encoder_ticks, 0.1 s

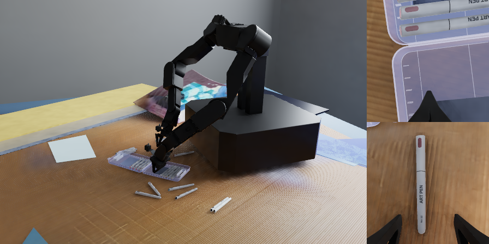R joints -40 30 110 -69 -76 -20 1, 364 -161 29, 44 30 -84, 57 -82 0, 59. L joints 33 -4 -32 25 -4 -30 -20, 483 96 15, 30 -31 -90, -79 -61 -6, 0. Camera 908 1682 881, -32 -88 -34, -94 35 0
1590,2388,3305,1262,1185,1819,2065,59,2420,2002,1681,2338,1998,1711,1815,0

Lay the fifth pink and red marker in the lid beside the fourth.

1594,2373,3301,1277,1185,1828,2052,60,2419,2005,1683,2331,2000,1712,1798,0
